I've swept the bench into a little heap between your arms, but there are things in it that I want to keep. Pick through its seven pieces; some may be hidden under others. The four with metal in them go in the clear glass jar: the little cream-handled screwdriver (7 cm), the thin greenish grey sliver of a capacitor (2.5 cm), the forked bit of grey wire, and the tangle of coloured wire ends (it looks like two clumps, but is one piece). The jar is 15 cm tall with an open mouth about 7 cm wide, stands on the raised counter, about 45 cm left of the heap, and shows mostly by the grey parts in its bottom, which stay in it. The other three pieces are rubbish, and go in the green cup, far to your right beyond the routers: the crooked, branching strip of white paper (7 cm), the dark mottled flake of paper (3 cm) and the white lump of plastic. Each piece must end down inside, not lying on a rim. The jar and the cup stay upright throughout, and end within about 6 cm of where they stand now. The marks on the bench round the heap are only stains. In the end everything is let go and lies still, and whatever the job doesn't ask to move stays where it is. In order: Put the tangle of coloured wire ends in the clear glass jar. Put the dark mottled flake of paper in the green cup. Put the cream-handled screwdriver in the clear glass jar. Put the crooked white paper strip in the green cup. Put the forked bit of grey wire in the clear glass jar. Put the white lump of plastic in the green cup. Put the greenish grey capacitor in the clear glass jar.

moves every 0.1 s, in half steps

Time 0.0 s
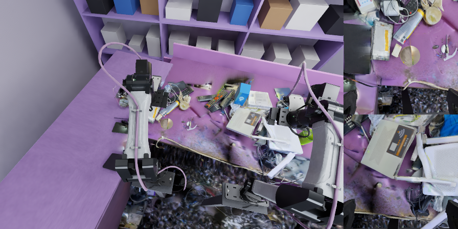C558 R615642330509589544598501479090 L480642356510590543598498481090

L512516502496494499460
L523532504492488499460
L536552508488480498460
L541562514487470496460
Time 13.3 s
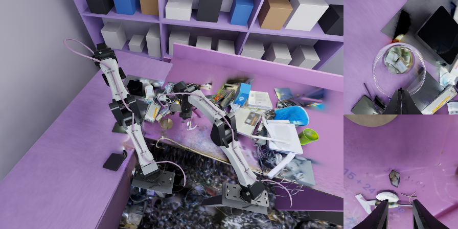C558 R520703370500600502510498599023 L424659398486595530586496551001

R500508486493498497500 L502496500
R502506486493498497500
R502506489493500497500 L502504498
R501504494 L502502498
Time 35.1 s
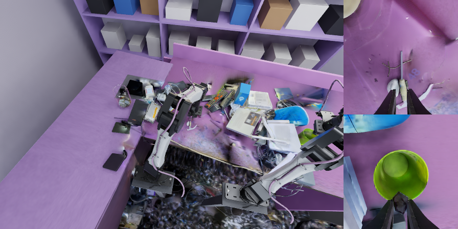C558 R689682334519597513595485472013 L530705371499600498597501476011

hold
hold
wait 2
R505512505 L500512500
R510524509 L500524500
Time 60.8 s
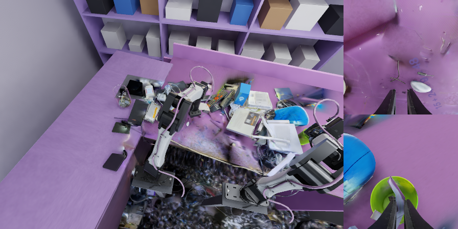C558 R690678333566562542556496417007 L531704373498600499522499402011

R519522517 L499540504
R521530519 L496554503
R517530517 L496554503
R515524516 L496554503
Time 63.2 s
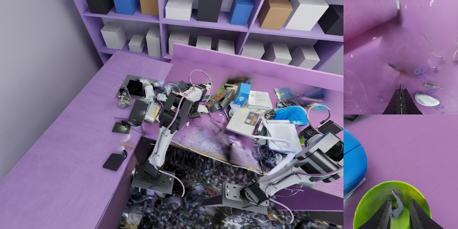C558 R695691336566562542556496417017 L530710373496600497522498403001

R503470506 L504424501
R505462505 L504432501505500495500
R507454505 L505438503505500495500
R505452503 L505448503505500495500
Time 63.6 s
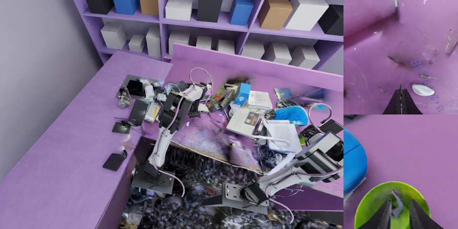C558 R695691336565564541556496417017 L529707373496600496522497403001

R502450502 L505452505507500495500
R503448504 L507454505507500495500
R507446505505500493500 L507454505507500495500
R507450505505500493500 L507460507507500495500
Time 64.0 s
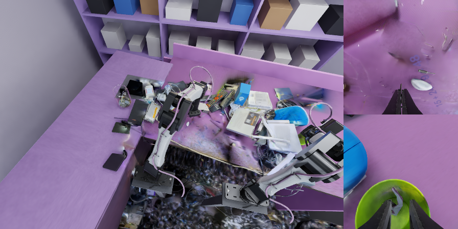C558 R695691336564565540556496417017 L530703373497600497522498403001

R507452505505500493500 L505472505505500495500
R507454505505500493500 L502490502
R507452505505500493500
R507456505505500493500 L502506498
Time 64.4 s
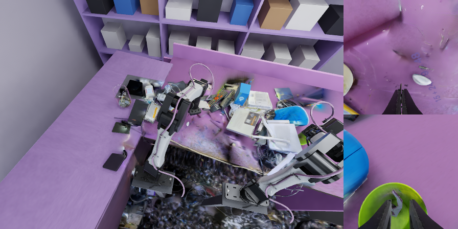C558 R695688336565565541556496417017 L530700374498600499522500403001

R505472503 L502506500
R500492502 L500506500
R498508498 L500504500
R498510498 L500504500
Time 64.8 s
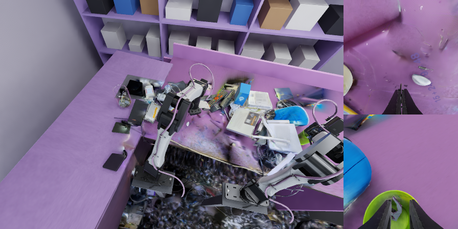C558 R696684337566562542556496417017 L530700374499600499522500403001

R498508500 L500504500
R500506500 L500504500
R500506500 L500504500
R500506500 L500504500
R500506500 L500504500
R500506500 L500504500
R500506500 L500504500
R500506500 L500504500
R478502504496498503508 L482494503502496502500
R459496507495496505508 L465484508504490501500
R433492511491492508505 L441472514506484501500
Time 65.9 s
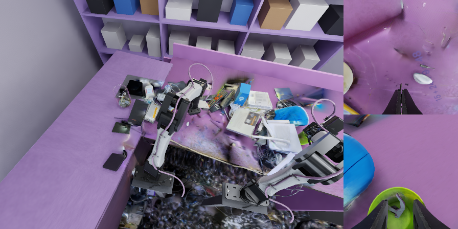C558 R693685338565564542557496418024 L528701374498600499524499403001

R414482510489492508500 L426458516510480500500
R406478505489492508500 L420444517514478500500
R405484499487494510500 L422440517516478499500
R406494495485494510500 L422444517514478500500
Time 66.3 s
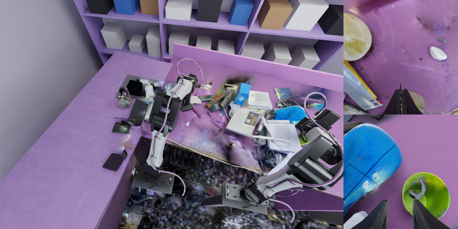C558 R680679342560567544563494423024 L516694377500600503535503407001

R406502493484496513500 L421450515514476502500
R404506493484496513500 L419452513512476502500
R404506493484496513500 L420452509513478504500
R405508491484496513500 L421450511512478502500
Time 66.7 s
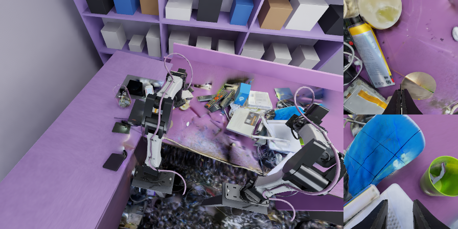C558 R667678345555572543567493426024 L506688381500600509545508411001

R407510489484498513500 L420450507511478502500
R407512489484498511500 L418450507511476502500
R407514489482498511500 L420448507511478504500
R409514486482498511500 L421444511513478504500
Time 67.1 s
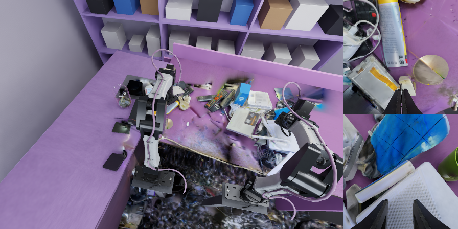C558 R651678347548577541572491431024 L492682383499599512557511419001

R411514486484498511500 L424438516517478503500
R413508488483498509500 L422434519517478503500
R413504490485498508500 L422434517517478503500
R416502491485498508500 L422434517516478501500
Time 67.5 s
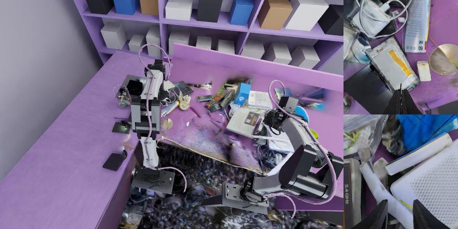C558 R636681348541583537577490437024 L480676386497599516567514427001

R418496495487498508500 L423436513514478502500
R421490499489500506500 L423438513514478502500
R421490499489500506500 L425440514514478502500
R420496497487500506500 L423448514514478502500
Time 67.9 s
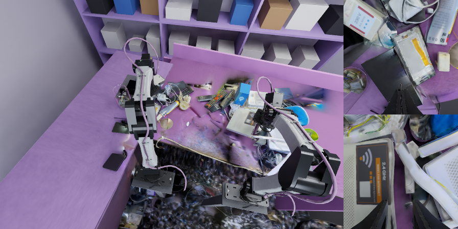C558 R621679351536586536580491441024 L467668388494597522575519437001

R422502494485500507500 L423454514514478502500
R422510494483498507500 L421466515512478502500
R422516492481498507500 L422474517510476500500
R424516494481498507500 L420482521510476500500
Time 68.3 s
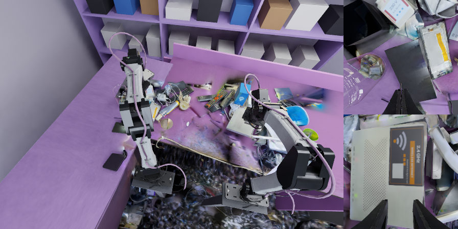C558 R607679353530589533584492446024 L454662391490595528582524448001

R424514494481498507500 L419490523510474498500
R422514496481498507500 L419496523510474498500
R420516495481498507500 L417496526512474498500
R420520495481498507500 L417498528514474498500
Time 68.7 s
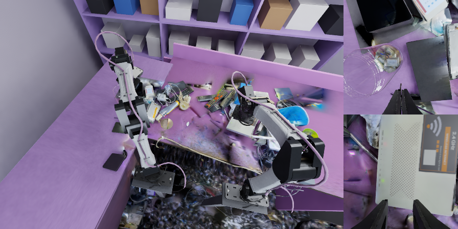C558 R594680355525592529587492451024 L441661393487594530588525460001

R420522493481496507500 L416498530516474499500
R420522493481496509500 L418500532516474499500
R418522495481496509500 L419498536516474499500
R418524495479496509500 L432498533516478499500
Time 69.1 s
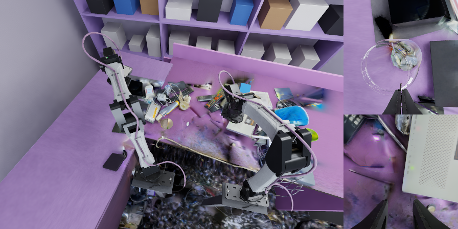C558 R580682358520595525589493455024 L428661395484593533593526473001

R418526495479496507500 L446498529514482500500
R420528493479496507500 L469498521510490500500
R419528491479496507500 L483494521511494502500
R421528490479496507500 L491496518509496503500
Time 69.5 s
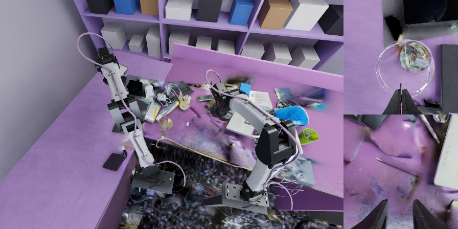C558 R566685360514597520592495460024 L424662396482592534594526478001

R421530490479494506500 L490496516509496503500
R421532490479494506500 L492498513506498501500
R421532489479494506500 L494498513506498501500
R423532488479494506500 L493498509
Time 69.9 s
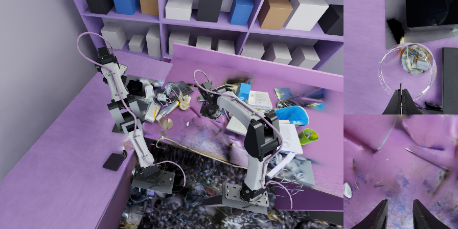C558 R552689363509598516594497465024 L424661398482591536594527479001

R425532488479494506500 L495500507
R425534488479494506500 L496502503
R425536488476494504500 L498504500
R427536486476492504500 L498504498
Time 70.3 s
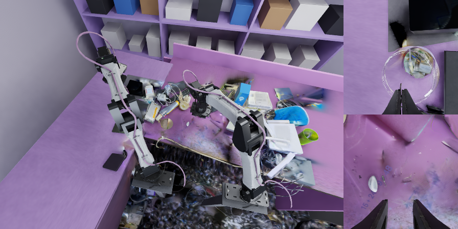C558 R540692365504599512595500469024 L423661399481591538594528480001

R435536484476492504500 L500506498
R456532477478494502500 L500506498
R470532477480498499500 L502506498
R480534475481498497500 L502504498
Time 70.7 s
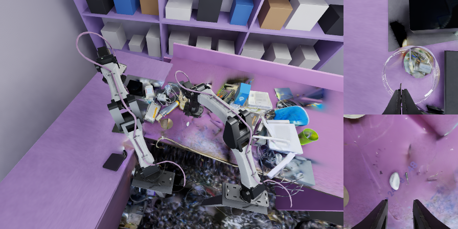C558 R530695366499600507596503473024 L423661399481591538594528480001

R480536479483498497500 L502504498
R484536478485498496500
R486532478487498496500
R494524479487500496500
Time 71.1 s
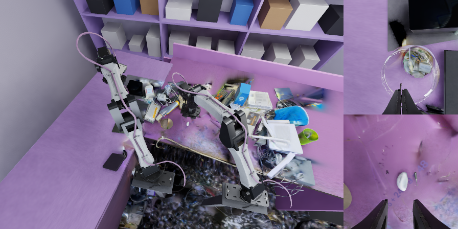C558 R526699366498600504597503475024 L423661398481591537594527480001

R499524482489500496500
R501528484489500494500
R505534481489500494500
R503538481491500493500
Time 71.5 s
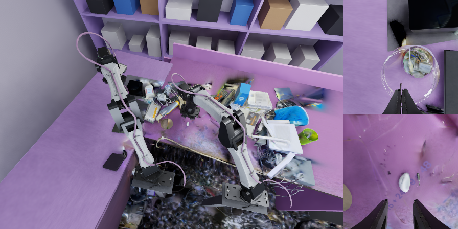C558 R525700366498600503597503475024 L423661398481591537594527480001

R503532481491502495500
R505530481491500493500
R507526481491500493500
R507524481491500493500
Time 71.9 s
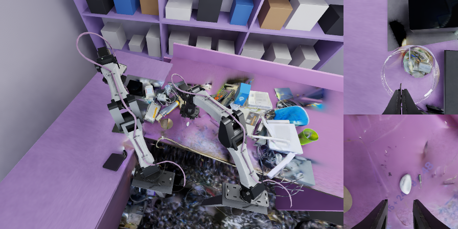C558 R525701366498600504597503474024 L423661398481591537594527480001

R507524481491500493500
R507524479489500494500
R507524481491500493500
R507520483491500495500
R508512487493500497500
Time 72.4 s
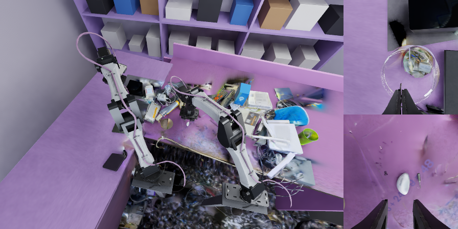C558 R525703365500600501597501475024 L423661398481591537594527480001

R505502493
R502498498
hold
hold
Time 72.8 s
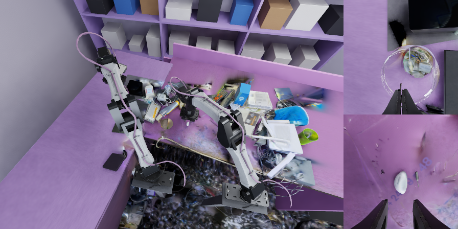C558 R526704364500600499597499475024 L423661398481591537594527480001

hold
R500496502
R500496502
R500496502
R500496502
R500496502
R501496504
R500510502 L501508504
R500524502 L499516508
R498540502 L500520512
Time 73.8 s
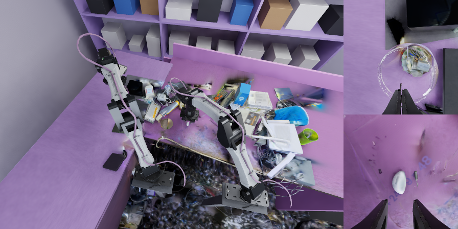C558 R526706363501600498597498475024 L423663398482592536594526480001

R497546505 L497520517
R493542509 L497518521
R494538511 L497516521
R494528511 L497508521
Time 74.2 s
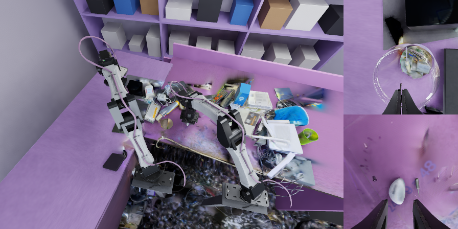C558 R526711363501600498597499475024 L423666398482592535594526479001

R495520509 L499502516
R497516507 L498500514
R497514507 L498500514
R497514505 L500498512
